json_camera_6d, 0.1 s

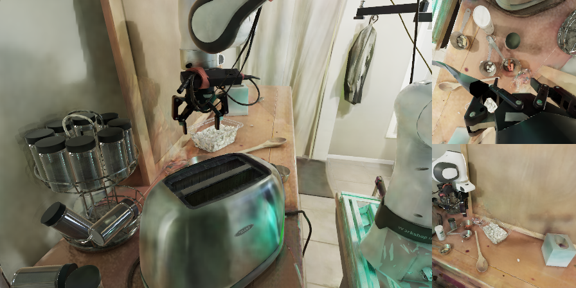R -40 -34 702, 2 90 43, -95 15 -28, 88. Camera 405, -2 -90 -43
{"arm": {"position": [-0.040, -0.034, 0.702], "rotation": [0.320, 0.401, -0.858, -0.947, 0.150, -0.283], "gripper": 0.088}}

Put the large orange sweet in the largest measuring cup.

{"arm": {"position": [-0.040, -0.033, 0.701], "rotation": [0.321, 0.403, -0.857, -0.947, 0.148, -0.286], "gripper": 0.088}}
